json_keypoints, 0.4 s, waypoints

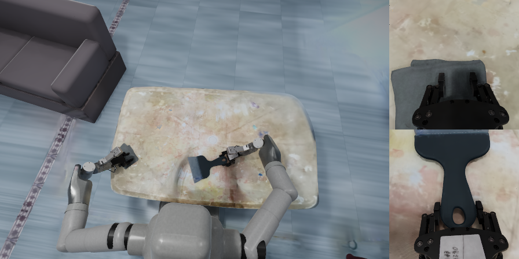R 424 -186 16, -26 73 -64, 94 33 -1, 54. L 392 398 19, 53 -56 -64, -73 -68 -1, 39. Camera 77 -10 1228, 41 1 -91, 8 -100 2
{"right": {"points": [454.8, -273.6, 92.6, 389.0, -198.7, 16.2, 459.4, -174.3, 15.9]}, "left": {"points": [328.5, 464.6, 95.4, 370.4, 377.7, 18.3, 413.4, 417.6, 19.0]}}

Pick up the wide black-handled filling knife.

{"right": {"points": [454.5, -273.9, 91.9, 408.5, -191.6, 15.8, 440.0, -180.9, 15.6]}, "left": {"points": [330.9, 414.1, 92.0, 371.3, 326.4, 15.0, 414.2, 365.3, 15.0]}}
